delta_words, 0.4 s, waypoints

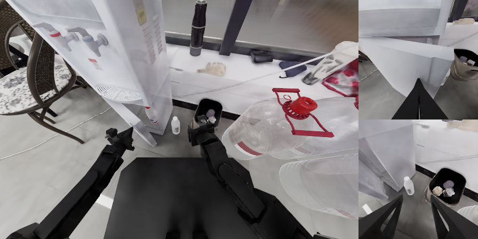R 73 440 215, -26 50 83, 96 0 29, 59. L -238 452 204, 20 24 95, 98 1 -21, 0. Base. Camera 782, 0 87 50, 100 0 0

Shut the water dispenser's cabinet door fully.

R right 0 tipaway 0 open 1 L right 40 up 11 away 56 tipaway 2 ccw 2 tipright 1 B500500500
